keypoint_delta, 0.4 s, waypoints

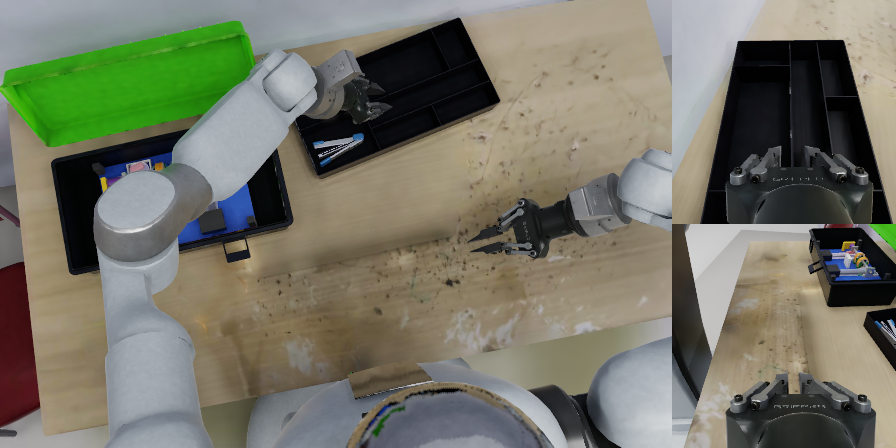R 218 1214 214, -73 67 -14, -19 0 98, 13. L 88 1320 498, 57 79 24, 39 0 -92, 29. Camera 1343, 0 98 20, 100 0 0

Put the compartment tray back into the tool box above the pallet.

R500500500499500505501500496 L501501500497499505501499497
